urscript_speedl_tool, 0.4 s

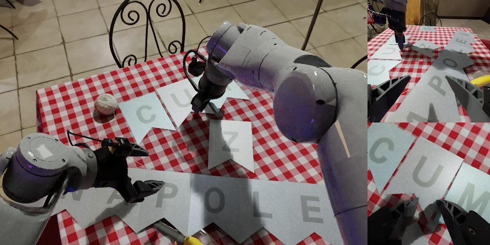R 57 708 577, -22 96 16, 60 1 80, 45. L -71 627 331, 68 65 35, 46 0 -89, 78. Camera 720, 0 81 59, 100 0 0

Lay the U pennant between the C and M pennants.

speedl(in_tool([0.001, -0.001, 0.002, 0.00, 0.00, -0.01]), a=5) # right
rq_move(126) # right
speedl(in_tool([0.000, 0.000, 0.000, 0.00, 0.00, 0.00]), a=5) # left
rq_move(1) # left
